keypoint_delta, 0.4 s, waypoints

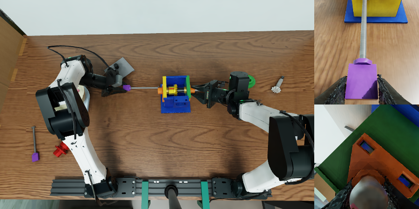R 127 702 316, -81 41 41, 1 72 -69, 27. L -179 720 343, 81 58 3, 2 1 -100, 26. Camera 799, -4 94 34, 100 4 0

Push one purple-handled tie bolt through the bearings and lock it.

R500500500500503497500497504 L499509502500500525501502474
